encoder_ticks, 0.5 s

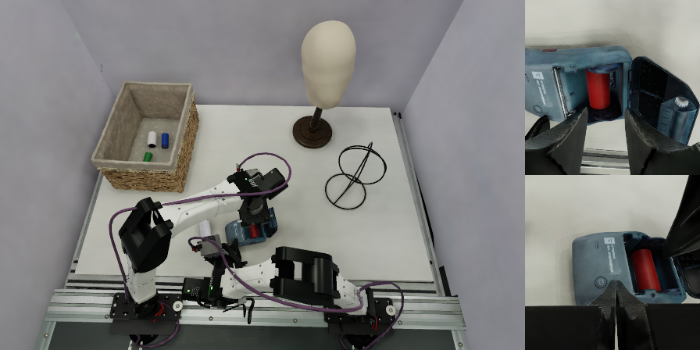R joints 86 124 76 -35 79 56, 183 61 57, 98 -3 -20, 6 -90 44, 0. L joints -54 110 89 -59 -13 -63, 237 -2 83, 29 1 -96, 18 -98 5, 34. Camera -134 -28 991, 51 1 -86, 2 -100 0
3029,3461,2913,1650,2948,2685,0,1437,3296,3058,1379,1895,1331,34

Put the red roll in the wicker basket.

3022,3478,2904,1655,2879,2687,0,1438,3252,2954,1472,1893,1317,33
